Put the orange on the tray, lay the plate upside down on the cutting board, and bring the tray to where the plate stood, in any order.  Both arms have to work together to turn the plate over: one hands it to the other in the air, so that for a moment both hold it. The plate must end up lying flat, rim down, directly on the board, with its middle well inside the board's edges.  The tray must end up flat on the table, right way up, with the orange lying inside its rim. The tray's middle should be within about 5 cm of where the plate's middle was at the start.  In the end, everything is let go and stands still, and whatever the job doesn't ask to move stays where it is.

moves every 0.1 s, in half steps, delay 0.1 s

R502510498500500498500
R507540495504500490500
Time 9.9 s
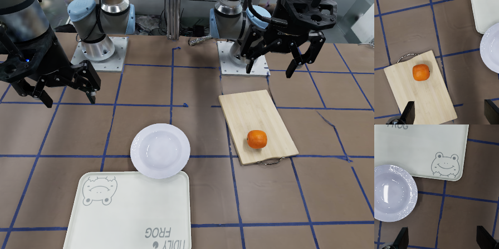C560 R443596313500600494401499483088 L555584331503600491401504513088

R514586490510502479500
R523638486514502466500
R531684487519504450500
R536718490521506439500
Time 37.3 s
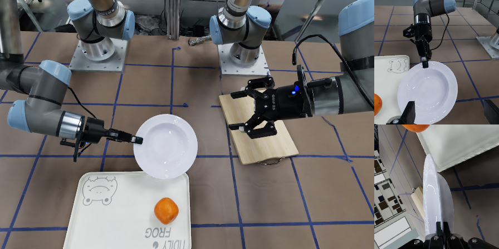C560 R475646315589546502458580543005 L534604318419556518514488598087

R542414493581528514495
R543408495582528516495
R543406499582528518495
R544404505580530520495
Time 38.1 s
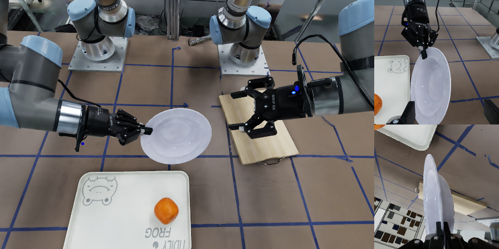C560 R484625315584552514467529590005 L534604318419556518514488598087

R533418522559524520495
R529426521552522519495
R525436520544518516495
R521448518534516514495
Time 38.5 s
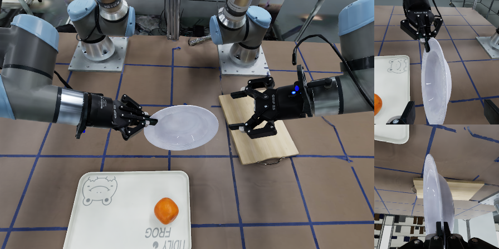C560 R488615317582555519476503597005 L534604318419556518514488598087

R516462513525510510496
R511476508515506507496
R505486505508504503495
R504492503
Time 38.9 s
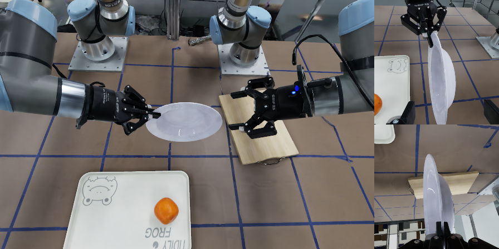C560 R490610319580556521481490598005 L534604318419556518514488598087

R502496502
hold
hold
hold
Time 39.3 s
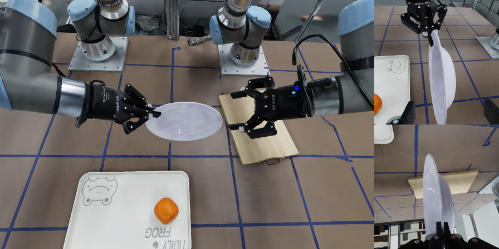C560 R490610319580556521482489598005 L534604318419556518514488598087

hold
L498502500500500500460
L494506501500500500460
L486512502500500500460
L477518504
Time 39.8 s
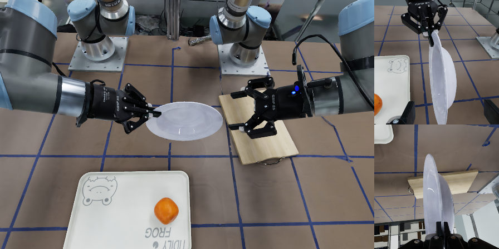C560 R490610319580556521482489598005 L534604318419556518514488598081

L471522505502500498460
L466524506502500498469
L466524506502500498482
L464524506502500498483
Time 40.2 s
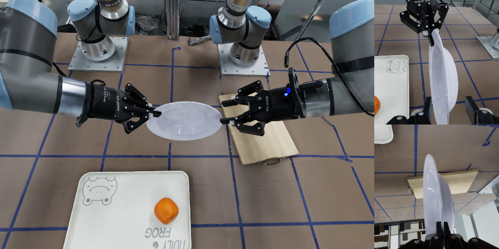C560 R490610319580556521482489598005 L531606319419556518513488598043

L468524507500500498491
L471522505
L477518504
L481514505
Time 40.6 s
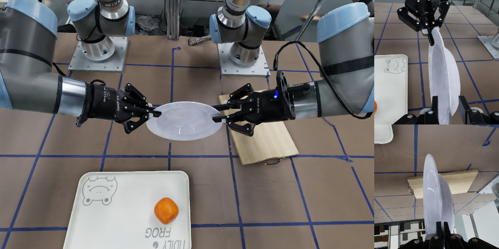C560 R490610319580556521482489598005 L527609319420557518513487598030

L487508504500500500470
L491504503500500500470
L496502501500500500470
hold
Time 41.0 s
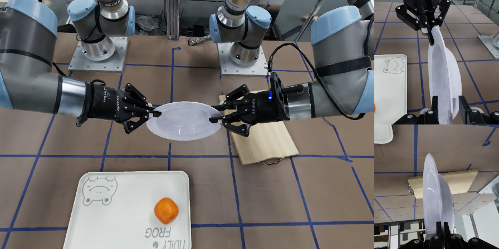C560 R490610319580556521482489598005 L525610320420557518513487598024

L498500500500500500481
hold
hold
hold
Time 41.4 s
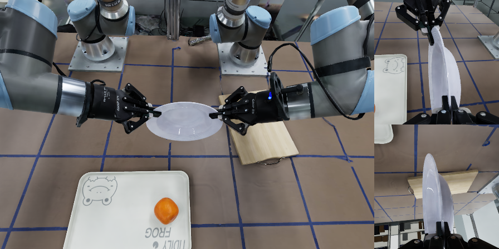C560 R490610319580556521482489598004 L525610320420557518513487598005

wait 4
R500500500500500500531
R500500500500500500531
R500500500500500500531
R500500500500500500531
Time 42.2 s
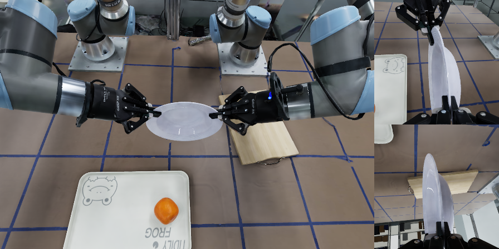C560 R490610319580556521482489598010 L525610320420557518513487598005

R498496500500500500519 L502496500
R494494499500500500506 L504494499
R487486496 L509488497
R479480494 L513480496
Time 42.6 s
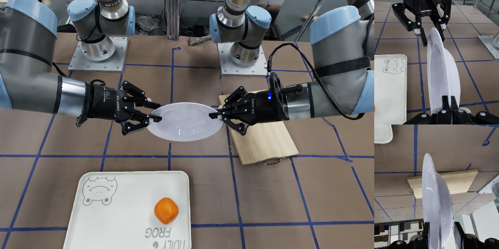C560 R490609319580556521482489598035 L525610320420557518513487598004

R473476491 L519476495
R469474491 L521472495
R469472491 L523470496
R467472490 L523470496
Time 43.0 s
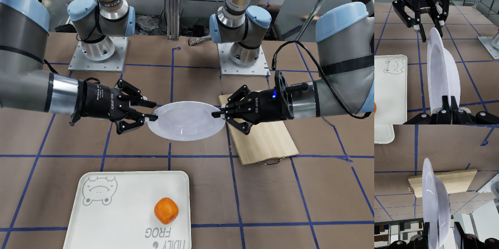C560 R488607318580556521482489598035 L527608319420556519513487598004

R473476493 L519472497
R477480494 L517476497
R483486495 L511482498
R488490498 L508486499
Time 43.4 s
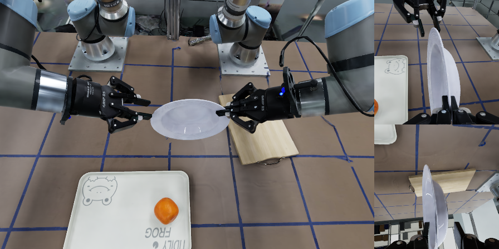C560 R484604317580556521482489598035 L529605319420556519513487598004

R492494499 L504490499
R496498499 L504494501
L502494500
L502496500
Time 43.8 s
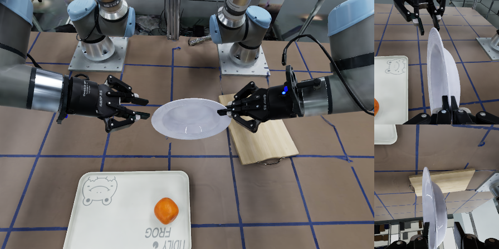C560 R483603317580556521482489598035 L530604319420557519513487598004

L502496500
L502496500
L502496500
L502496500
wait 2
L521514497509496497496
L573556498534484494496
L649610505569466489496
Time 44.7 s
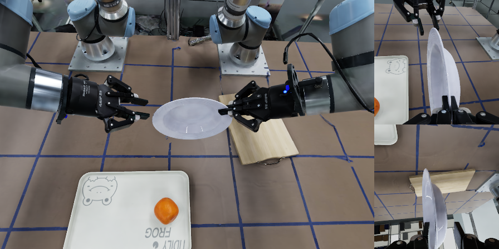C560 R483603317580556521482489598035 L531604319420557518513486598004

L729666527608448488496
L702646528595454490496
L743666561619448494496
L679622557592462497496
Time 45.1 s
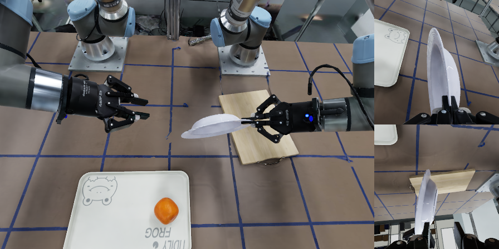C560 R483603317580556521482489598035 L552619320419554523495454589004

L712632591613456501496
L658598575587466503496
L685604606606462508496
L689598629613462515496
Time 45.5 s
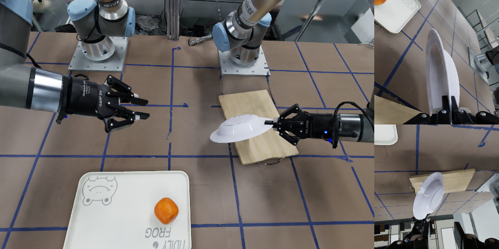C560 R483603317580556521482489598035 L576633328415543529481423561004

L650576609591470513496
L639566613588474517496
L604546593568482516496
L570532567549488512496
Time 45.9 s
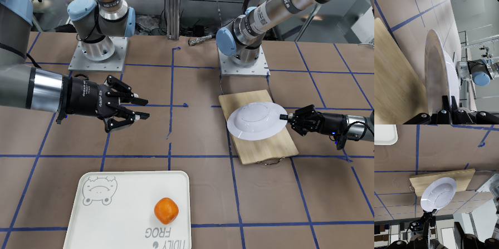C560 R483603317580556521482489598035 L596643341409527531480405523004

L543520544531492509496
L520512524517496505496
L508508514510498504496
L503506507
